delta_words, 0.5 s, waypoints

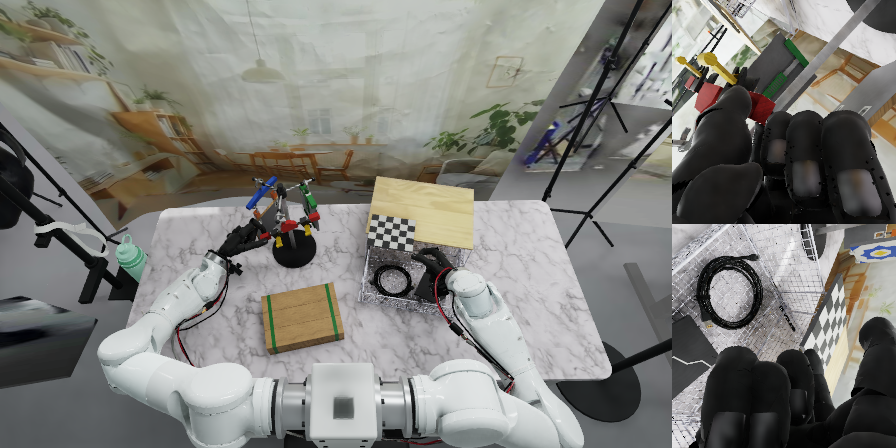R 220 1054 571, -83 6 55, -41 -74 -53, 46, tips -9 -115 196, 13 -162 197, 11 -119 114, 15 -111 103, 21 -115 96. L -252 1033 653, 97 19 13, -13 -4 99, 14, tips -22 143 198, -15 154 196, -11 118 119, -7 115 105, 2 117 92. Camera 1290, -2 83 56, 100 3 0

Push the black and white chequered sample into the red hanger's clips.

R left 13 down 6 near 4 tipnear 4 cw 14 tipleft 11 close 16t508493498i504509494 L right 0 tipaway 0 close 14t500501500i500501500m500500500r500500500l500500500
